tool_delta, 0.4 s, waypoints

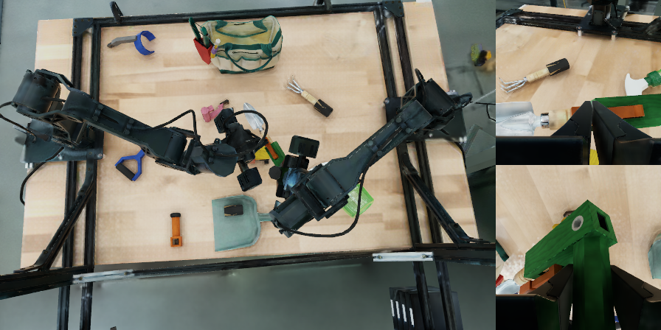R 75 834 167, -33 86 39, -24 33 -92, 25. L 32 825 235, 81 46 35, 37 5 -93, 0. Camera 986, 0 98 22, 100 1 0

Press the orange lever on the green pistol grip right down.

R499500500501499501475 L497499503501500501500
